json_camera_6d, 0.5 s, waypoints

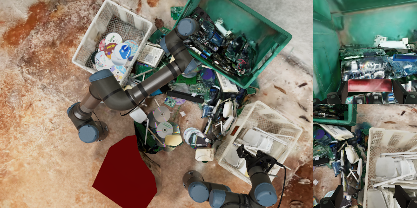R 480 235 1042, 23 -39 89, 89 46 -2, 88. L 242 -457 1182, 37 -35 86, 72 69 -3, 77. Camera 1482, -1 -4 -100
{"right": {"position": [0.480, 0.235, 1.042], "rotation": [0.404, -0.798, -0.448, 0.886, 0.462, -0.024], "gripper": 0.088}, "left": {"position": [0.242, -0.457, 1.182], "rotation": [0.581, -0.635, -0.510, 0.725, 0.688, -0.031], "gripper": 0.077}}

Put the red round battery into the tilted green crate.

{"right": {"position": [0.480, 0.235, 1.042], "rotation": [0.404, -0.798, -0.448, 0.886, 0.462, -0.024], "gripper": 0.088}, "left": {"position": [0.282, -0.484, 1.251], "rotation": [0.581, -0.634, -0.510, 0.724, 0.689, -0.032], "gripper": 0.037}}
